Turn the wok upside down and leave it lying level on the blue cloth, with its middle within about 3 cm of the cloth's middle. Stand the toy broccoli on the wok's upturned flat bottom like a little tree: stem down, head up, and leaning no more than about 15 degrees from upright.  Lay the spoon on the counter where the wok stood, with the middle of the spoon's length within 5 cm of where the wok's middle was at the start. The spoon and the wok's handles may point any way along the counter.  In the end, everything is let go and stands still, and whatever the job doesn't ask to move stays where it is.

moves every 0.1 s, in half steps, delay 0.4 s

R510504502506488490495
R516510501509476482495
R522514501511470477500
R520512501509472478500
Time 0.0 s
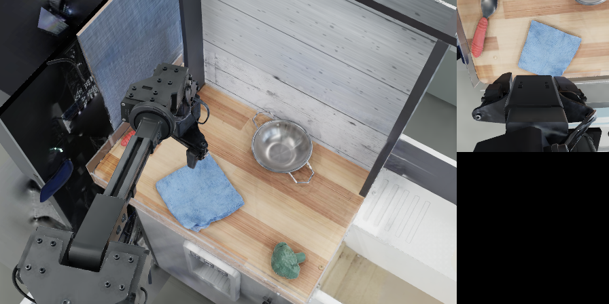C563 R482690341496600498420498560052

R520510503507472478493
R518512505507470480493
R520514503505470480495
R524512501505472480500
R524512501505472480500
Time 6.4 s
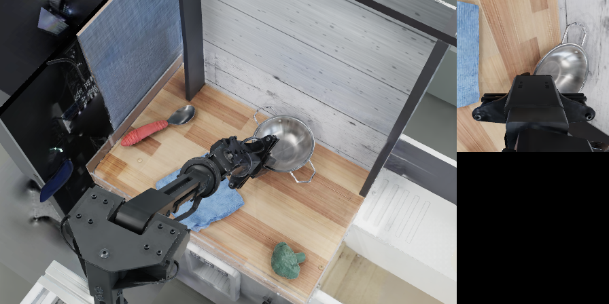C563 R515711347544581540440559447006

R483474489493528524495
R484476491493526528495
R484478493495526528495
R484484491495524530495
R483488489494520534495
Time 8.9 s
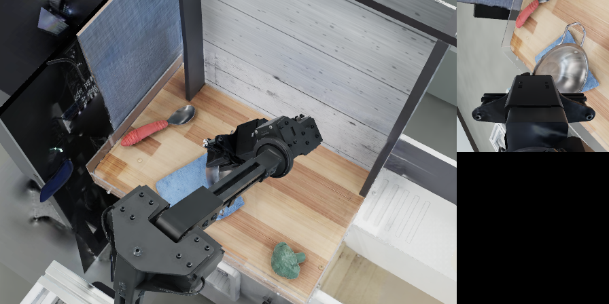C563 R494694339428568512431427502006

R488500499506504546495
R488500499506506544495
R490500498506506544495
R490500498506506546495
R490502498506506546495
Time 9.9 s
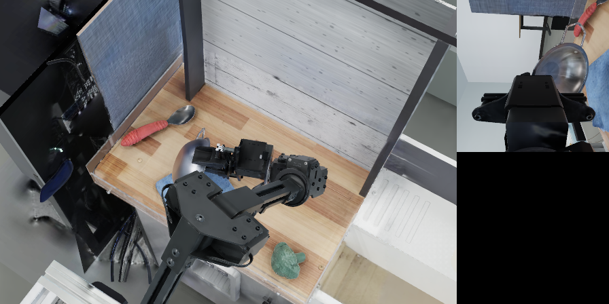C563 R488693340403504523495400496006

R496510498501504522495
R496506498501502514495
R496500500502500508495
R498498500
R498496498
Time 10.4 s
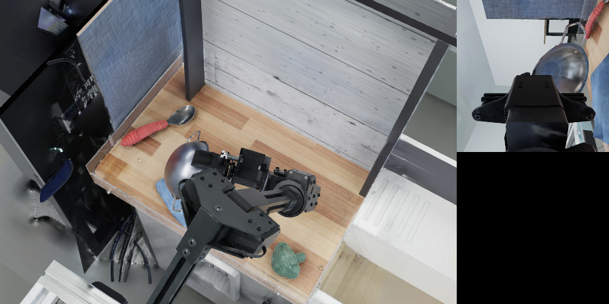C563 R487695340404486526513401495006

R498496500
R498496500
hold
hold
hold
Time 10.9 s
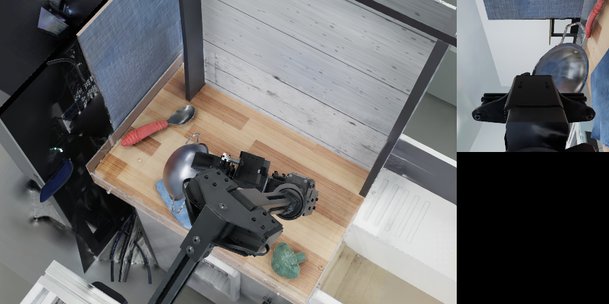C563 R487696340405483526517401496006

hold
R506512500500502494514
R512524501497504486500
R514518499495502480510
R518508495493502478500
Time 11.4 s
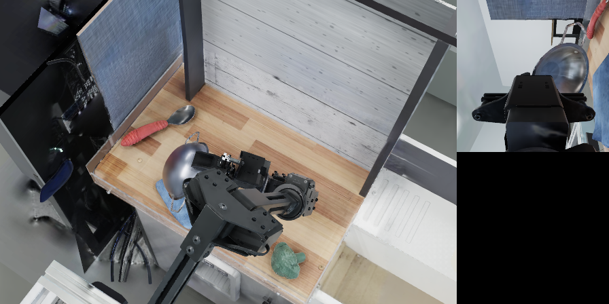C563 R487696340405482527518402495006

R520506497491502470511
R520504499492502464512
R516508497488502461518
R512510493486502461512
R506512496488500459518
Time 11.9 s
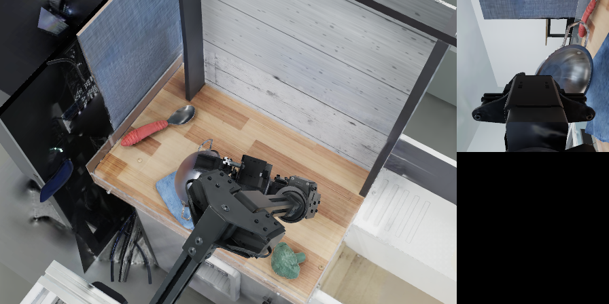C563 R488698339405488527511401497020

R502512500488498459512
R502514500486500459507
R502518500488500459500
R504520498488500459500
R502522500488498459500
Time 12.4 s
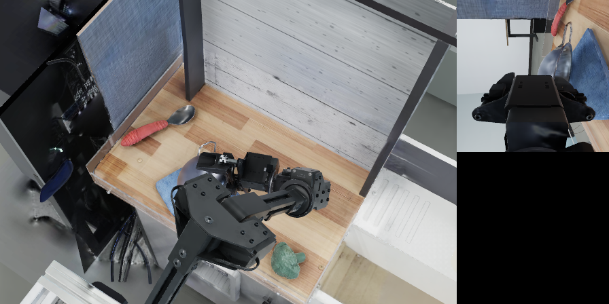C563 R490700338405516527484401503044

R500522502488498459500
R500522502488498459500
R514518499492498464500
R526512499497500472500
R530508499497502476500
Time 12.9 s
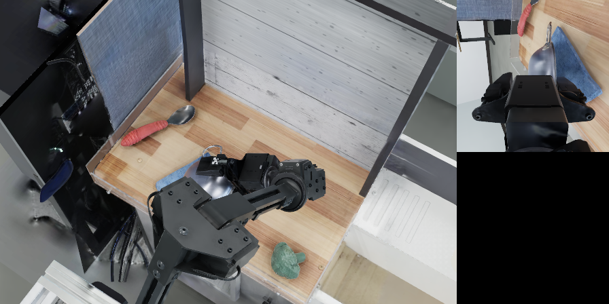C563 R493706338418551525451414515051

R528506497497502484500
R524504495500500492500
R526502497
R526502497
R528502495500500496500
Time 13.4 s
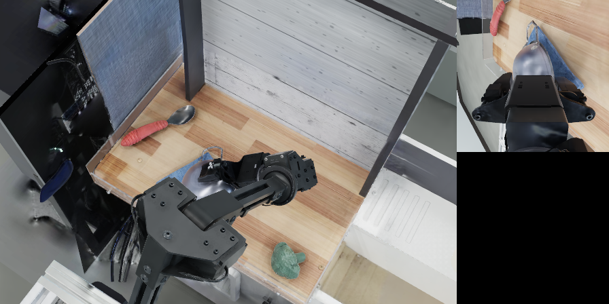C563 R495710337429568520435427519051

R526506493
R520506493
R514504495
R512502497
R510500498
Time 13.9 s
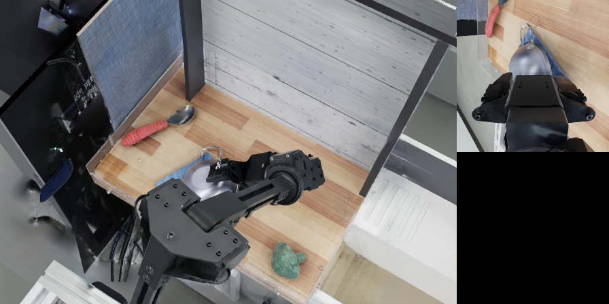C563 R498710337432570521433429519051

R510500498
R510502496
R508500498
R506502498
R504500500
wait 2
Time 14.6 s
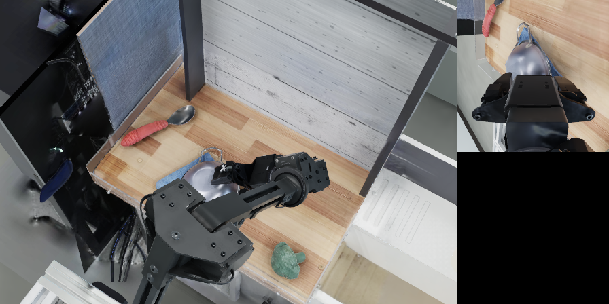C563 R500711336432570520432429519051

hold
hold
hold
hold
R496474502498506490494
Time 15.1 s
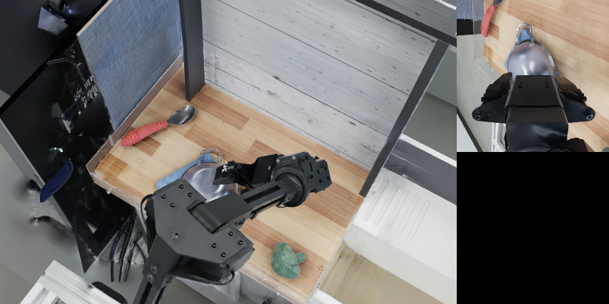C563 R500711336432571520432429519051

R492446506495512478494
R479452527487512473500
R464472544479510471500
R445492555477508473500
R437498555479510473500
R437498555483514473493
R435500557485514473493
R433502557489518475500
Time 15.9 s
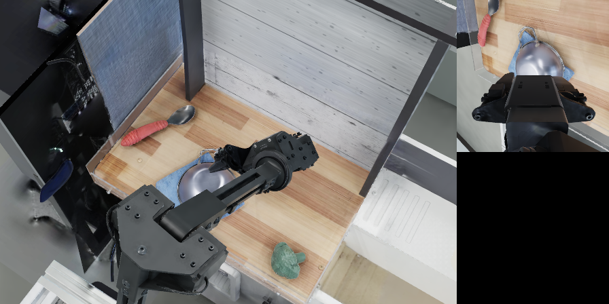C563 R498704339446583515426445538046

R431504557493520474500
R431504555499522476493
R429504556503524478493
R450504536503512488500
R453504530504510492500
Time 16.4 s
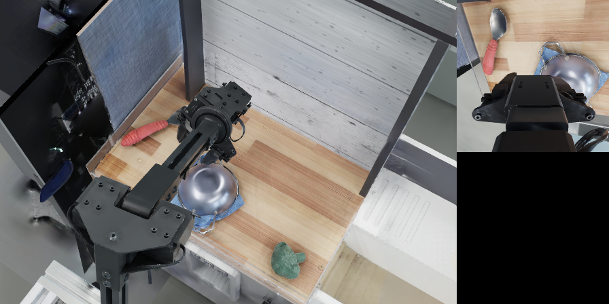C563 R488705350466594507425468558039

R460504534506520490500
R458506536508516490500
R463504524506506494500
R475514513502504496500
R484520509500506498500
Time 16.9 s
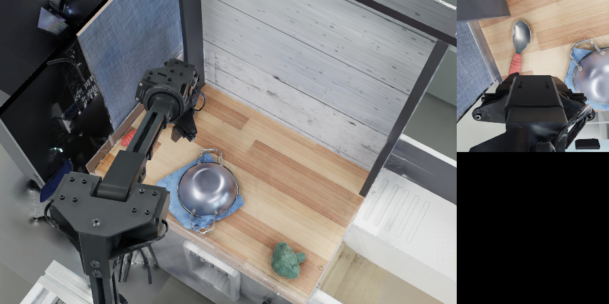C563 R477705360485598511437482575033

R486522509500506498500
R486520509500506498500
R486516509500504498500
R484516507500504498500
R486516507500504498500
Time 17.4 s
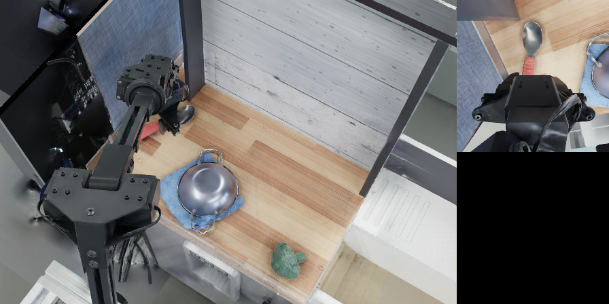C563 R472708364490599512443484580033

R484514507500504498500
R486510507
R486504507
R488500507
R490502504
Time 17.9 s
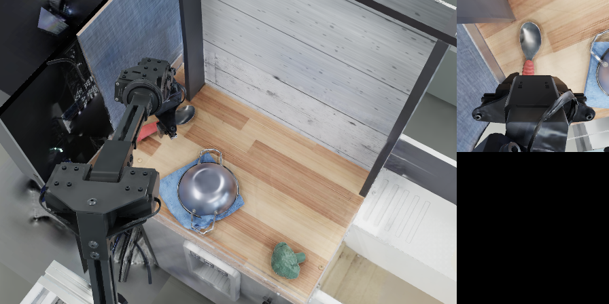C563 R472712365493599510447487584033

R490502504
R492500502
R496500502
hold
hold
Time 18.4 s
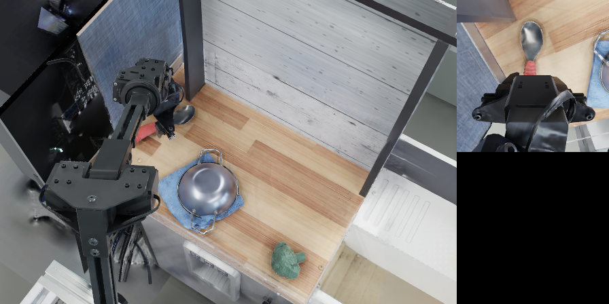C563 R471712365493599511448487584033

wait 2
R496512500
R494520500500498502500
R494524496
R494522494
R496518496
R496520494496500502500
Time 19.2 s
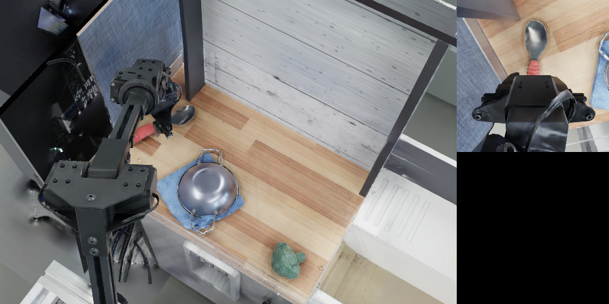C563 R470713366493599512447486584033

R496520494
R494520494
R496516494
R496510494498500504494
R496504496498500504494
